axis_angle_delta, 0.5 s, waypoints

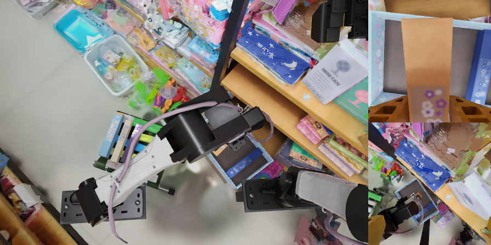R 273 -279 308, 45 -2 -89, -2 -100 1, 94. L 209 -153 -196, 18 -19 -97, -77 -64 -2, 33. Camera -2 27 704, 28 -2 -96, -6 -100 0

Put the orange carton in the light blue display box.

right position: 0.0 0.0 0.0
left position: -0.3 -2.0 -3.4; rotation: -0.26 0.00 -0.97 6.6; gripper: 2.8
